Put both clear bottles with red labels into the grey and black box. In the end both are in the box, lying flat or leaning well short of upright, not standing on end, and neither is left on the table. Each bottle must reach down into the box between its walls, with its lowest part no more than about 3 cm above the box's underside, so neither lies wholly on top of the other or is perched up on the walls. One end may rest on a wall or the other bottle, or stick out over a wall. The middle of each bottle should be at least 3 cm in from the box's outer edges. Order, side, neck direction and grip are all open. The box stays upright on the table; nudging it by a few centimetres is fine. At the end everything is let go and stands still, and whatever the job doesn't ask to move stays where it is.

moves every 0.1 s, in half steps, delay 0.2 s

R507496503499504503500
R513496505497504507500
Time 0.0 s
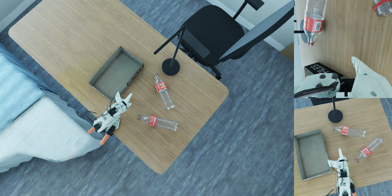C578 R477777303555571544456569443114

R527494511493510515478
R540492516494516519478
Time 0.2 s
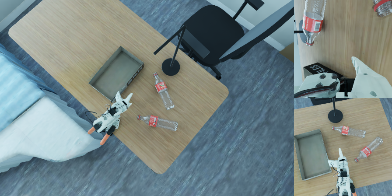C578 R477777303554572543455568442114

R554496521493520522483
R560498524492520523495
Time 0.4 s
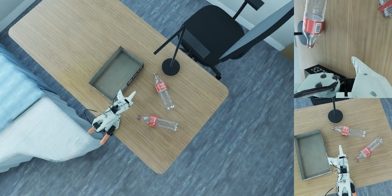C578 R480776305552576540450565443103

R550500519494516519500
R550504519494514516500
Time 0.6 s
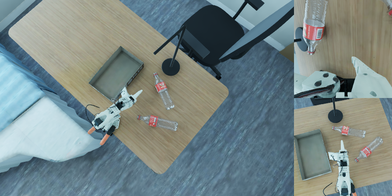C578 R486775307549580534441559445092

R559504525495516518500
R556504525495516518500
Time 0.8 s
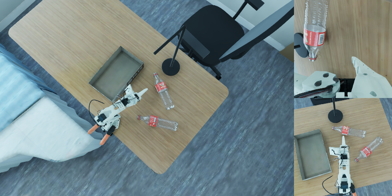C578 R491775310545584530435554446092

R550506519497516517500
R544508518496514515500
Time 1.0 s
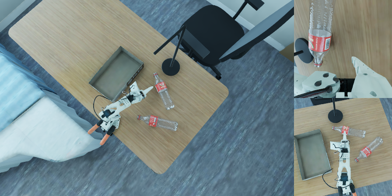C578 R498775313543586527430551450092

R539508514496512512500
R522506507498508508500
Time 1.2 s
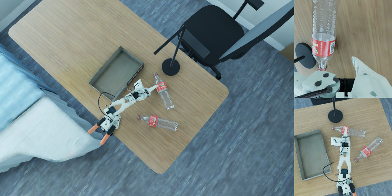C578 R503775315540589524425546453092

R516504506499508506500
R519504506498508508500
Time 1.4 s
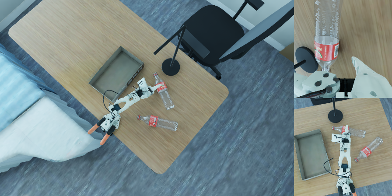C578 R506776316537590522422543454092

R519506506497508507500
R515506504499508506500
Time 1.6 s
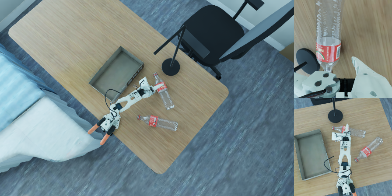C578 R508776317536591521420541456092

R507504500498504504500
R508502502499504503500
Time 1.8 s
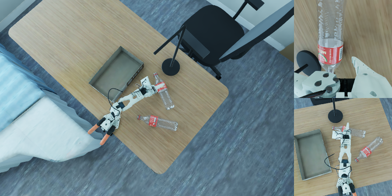C578 R510777318535592519419540457092

R511504502499506506500
R511506502499506506500
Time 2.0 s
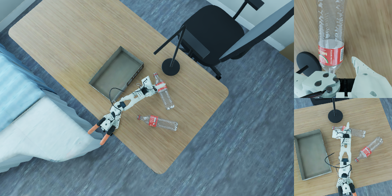C578 R511777318534592519418539458092

R507506500499506503500
R504504499
